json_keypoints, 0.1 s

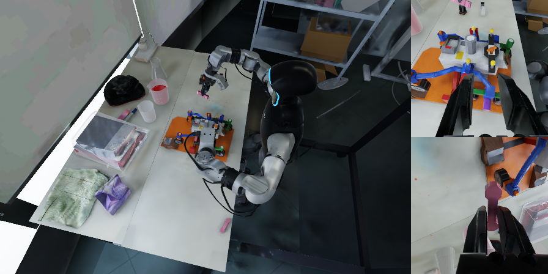R 328 -171 159, 27 30 -91, 25 90 37, 10. L 261 85 181, 3 -89 -46, -100 -4 1, 23. Camera 200 532 902, 9 -53 -85, -99 -16 0
{"right": {"points": [295.8, -207.7, 268.5, 324.4, -184.6, 153.3, 331.7, -158.1, 164.3]}, "left": {"points": [257.3, 192.1, 236.3, 239.1, 84.7, 181.6, 282.0, 86.2, 181.2]}}

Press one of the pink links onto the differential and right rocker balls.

{"right": {"points": [298.3, -130.8, 298.4, 315.2, -108.7, 181.2, 319.2, -89.9, 187.0]}, "left": {"points": [256.4, 191.0, 235.9, 237.5, 83.2, 182.2, 280.8, 84.6, 181.5]}}
